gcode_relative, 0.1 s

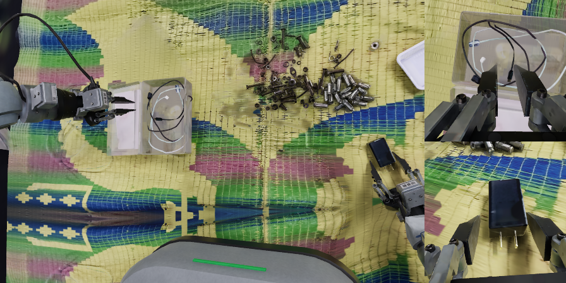R 256 -322 14, 75 33 -58, 40 -92 -1, 51. L 390 262 172, 7 -41 -91, -99 -15 -1, 18. Camera 284 -198 850, 2 34 -94, 0 -94 -34

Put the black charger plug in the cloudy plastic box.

T1 G91 G1 X-0.4 Y-0.2 Z-0.5 A0.0 B0.0 C0.0 S9.2
T2 G91 G1 X0.0 Y0.0 Z0.0 A0.0 B0.0 C0.0 S17.6
